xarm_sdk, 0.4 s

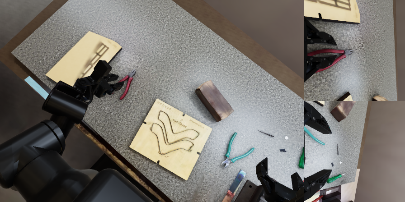R 482 -338 154, 78 21 -59, 28 -96 3, 103. L 313 352 29, 61 -4 -79, -7 -100 -1, 31. Camera 204 34 930, 16 15 -98, 69 -72 0
right.set_servo_cartesian([482.5, -338.0, 154.3, 177.3, -53.8, 18.2])
right.set_gripper_position(850)
left.set_servo_cartesian([313.3, 352.2, 28.9, -179.5, -38.0, -4.4])
left.set_gripper_position(254)

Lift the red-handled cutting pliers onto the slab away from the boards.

left.set_servo_cartesian([317.7, 349.5, 21.0, -180.1, -38.1, -4.4])
left.set_gripper_position(0)
